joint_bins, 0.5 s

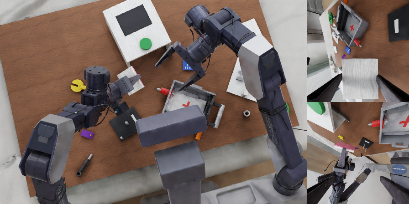R joints 19 123 -122 72 57 58, 354 -75 254, -36 85 -38, -79 -49 -37, 93. L joints -33 108 -65 -12 -10 141, 390 43 164, 32 -61 -72, -6 75 -66, 66. Camera 136 39 1342, 15 -4 -99, -28 -96 0

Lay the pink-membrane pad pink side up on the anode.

125 146 123 91 154 167 253 121 124 160 61 111 119 68
